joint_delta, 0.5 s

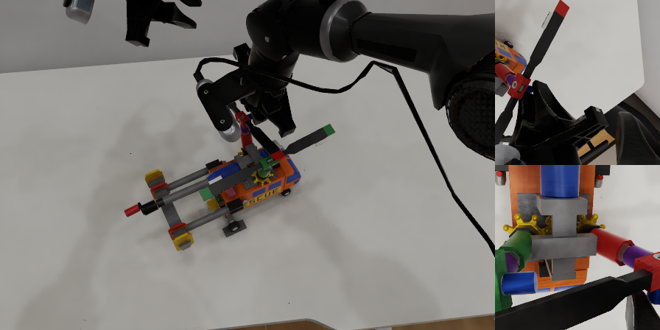R joints 33 132 -102 -5 48 -77, 435 -38 176, 23 8 -97, 90 37 24, 18. L joints -20 127 -121 -24 61 -75, 495 49 326, 26 -52 -81, 82 -32 47, 24. Camera 19 24 718, 51 -6 -86, -11 -99 0

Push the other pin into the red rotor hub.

R503460505500535500499 L500500500500500500499
